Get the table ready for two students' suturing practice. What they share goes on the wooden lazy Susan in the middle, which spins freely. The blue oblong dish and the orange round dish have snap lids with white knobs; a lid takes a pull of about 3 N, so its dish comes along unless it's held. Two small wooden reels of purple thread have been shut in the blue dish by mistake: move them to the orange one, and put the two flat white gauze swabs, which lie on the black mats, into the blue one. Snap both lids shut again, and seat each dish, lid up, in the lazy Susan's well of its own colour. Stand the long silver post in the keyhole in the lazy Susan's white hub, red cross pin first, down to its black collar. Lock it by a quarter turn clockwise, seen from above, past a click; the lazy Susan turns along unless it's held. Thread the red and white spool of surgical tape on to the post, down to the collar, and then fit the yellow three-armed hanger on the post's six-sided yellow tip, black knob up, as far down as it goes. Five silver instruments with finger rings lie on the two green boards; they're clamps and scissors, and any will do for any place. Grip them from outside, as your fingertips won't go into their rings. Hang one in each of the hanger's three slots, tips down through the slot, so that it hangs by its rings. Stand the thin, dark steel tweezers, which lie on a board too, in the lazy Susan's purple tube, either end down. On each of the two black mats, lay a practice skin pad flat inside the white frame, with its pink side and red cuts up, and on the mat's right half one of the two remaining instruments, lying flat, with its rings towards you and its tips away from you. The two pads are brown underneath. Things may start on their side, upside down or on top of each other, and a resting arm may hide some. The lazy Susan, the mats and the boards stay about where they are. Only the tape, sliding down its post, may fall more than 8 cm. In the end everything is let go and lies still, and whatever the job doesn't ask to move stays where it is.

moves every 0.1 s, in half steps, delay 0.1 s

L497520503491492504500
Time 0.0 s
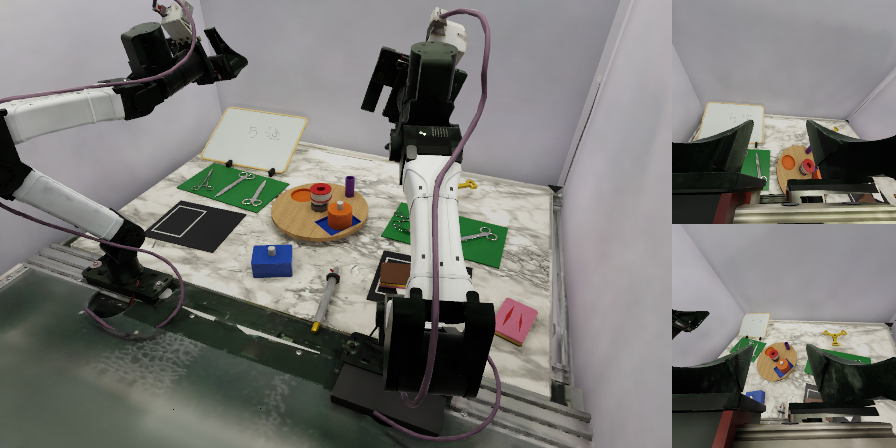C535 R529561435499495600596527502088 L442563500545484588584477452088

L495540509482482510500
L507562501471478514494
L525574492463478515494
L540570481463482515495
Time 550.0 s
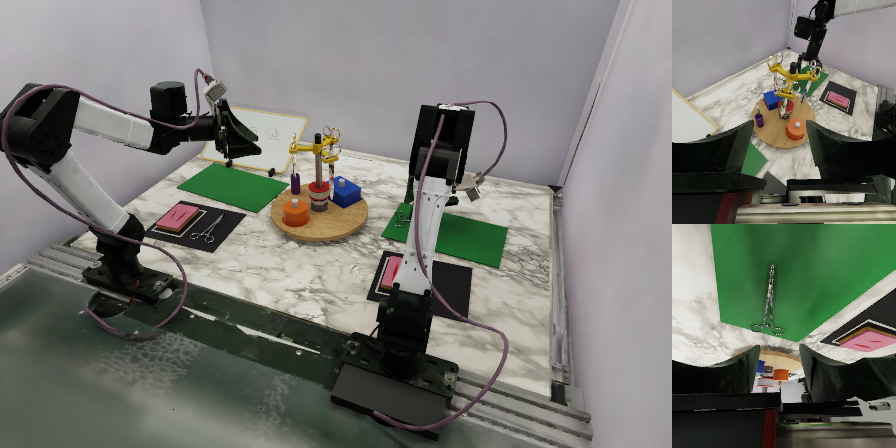C535 R551651475485599502500503400066 L456607486597507524525491404087

R510482546504532509500
R502478540509522507500
R496480538513516505500
R495480539517510504500
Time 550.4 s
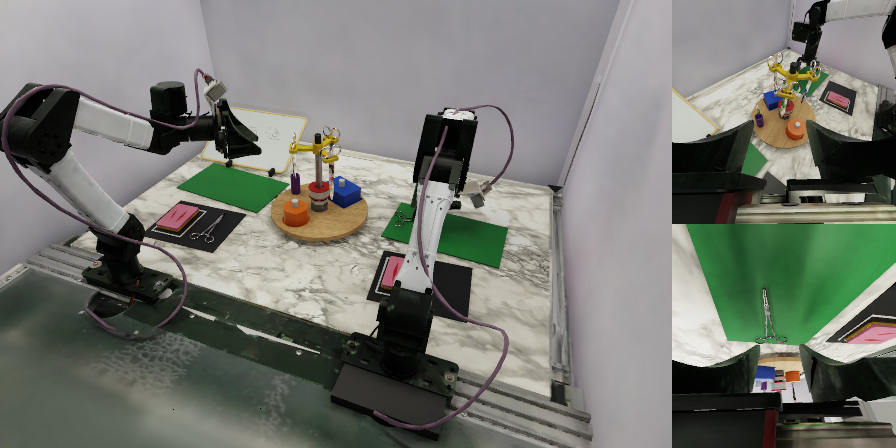C535 R554655476483598496487494401066 L456607486597507524525491404087

R495480541518508501500
R495484541519508503500
R493486540518506501500
R490488539519506503500
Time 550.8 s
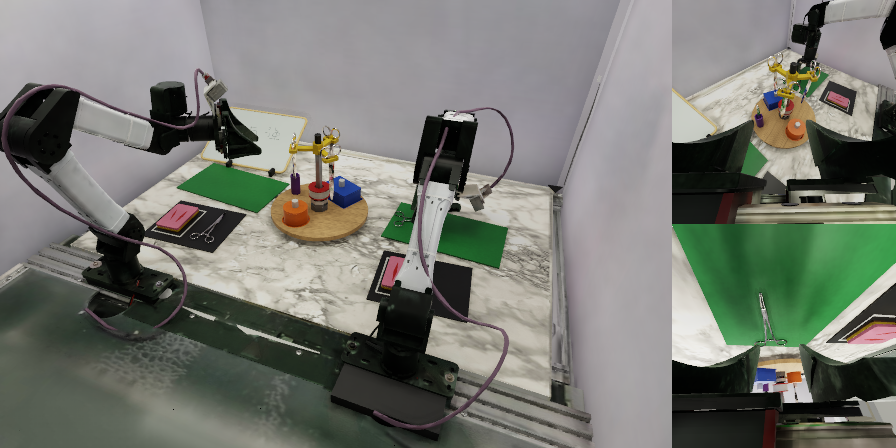C535 R554656476482598495485492401066 L456607486597507524525491404087

R490478539520504500500
R490472539520502500500
R492466542522502500500
R492466544522502500500
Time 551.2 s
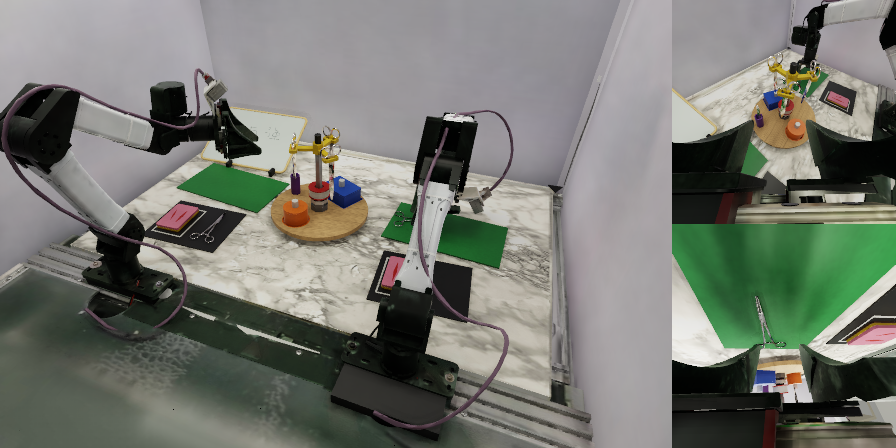C535 R554657475482598494485491402066 L456607486597507524525491404087

R492466544522502500500
R492466544522502500500
R492466544522502500500
R492466544522502500500
R494468542522502500500
R495472535519502499500
R497476525514502498500
R497476514510502498500
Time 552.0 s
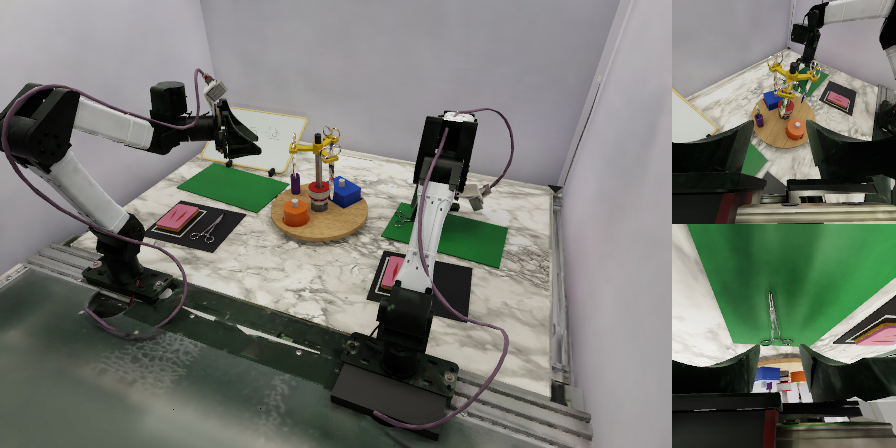C535 R554656479482598500483497401066 L456607486597507524525491404087

R497478508506500500500
R497480503
R496486500
R497492497
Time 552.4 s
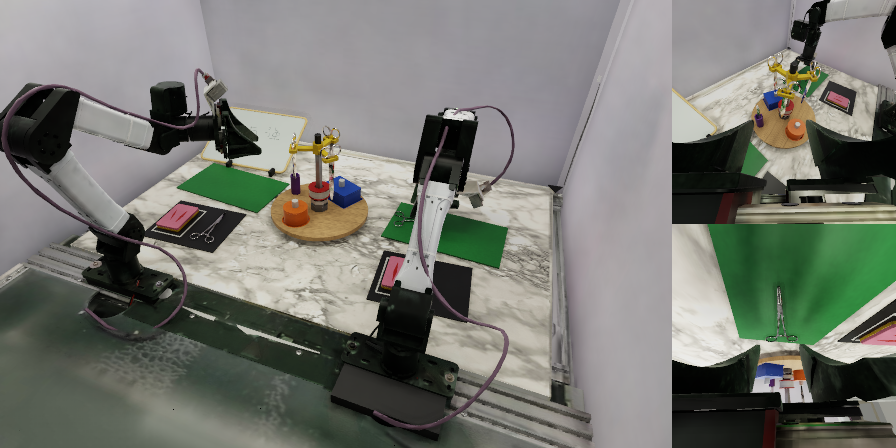C535 R554654481482598503482500402066 L456607486597507524525491404087

R498498496
R498500496
R500500496
R500502496
R500500496
R500500496
hold
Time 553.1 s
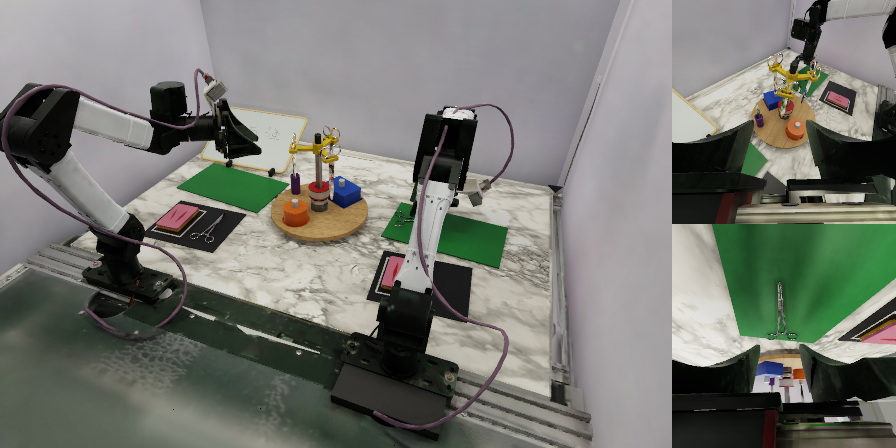C535 R554653481482598504483501402066 L456607486597507524525491404087

hold
hold
hold
hold
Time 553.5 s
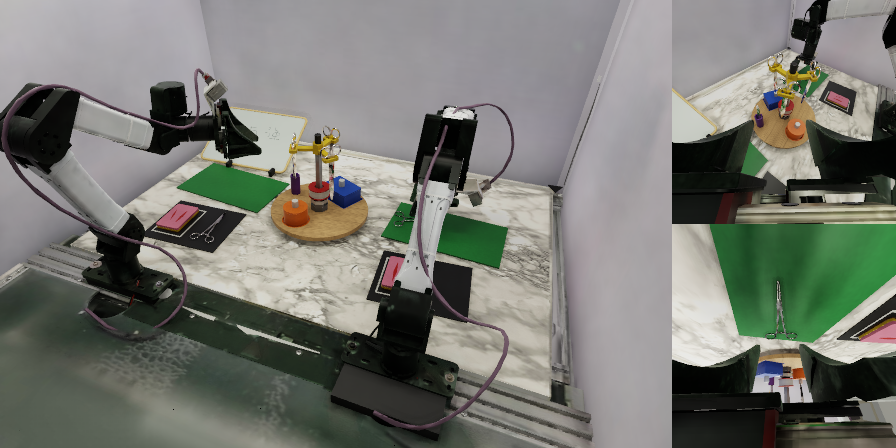C535 R553653480482598503483500402066 L456607486597507524525491404087

hold
R501506508506500498468
R502510516509500496468
R499520518510498498477
R494532516510498498500
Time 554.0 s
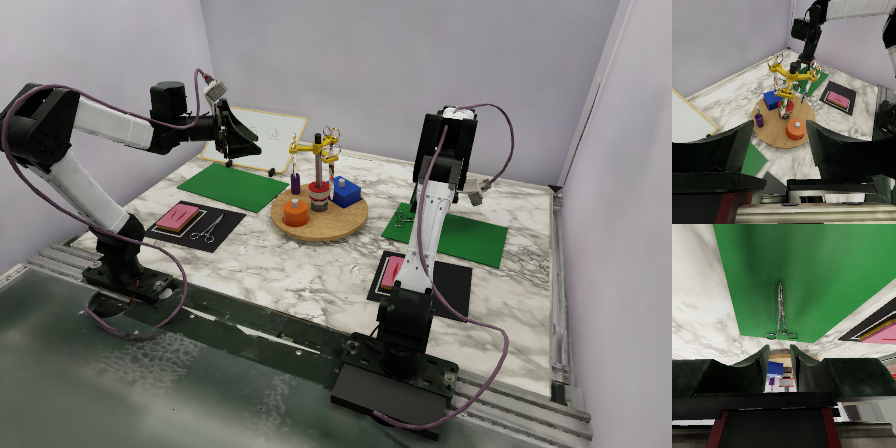C535 R554653481482598505483501402035 L456607486597507524525491404087

R490544506506498500500
R486546502503498501500
R488536503
R492530506
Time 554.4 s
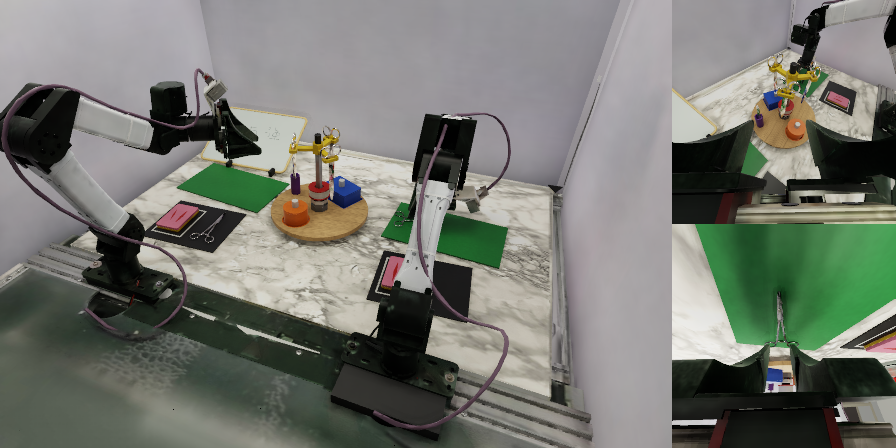C535 R553658481482598505483502401034 L456607486597507524525491404087

R492532501501500502500
R491530499
R491526499
R490530498498500501500
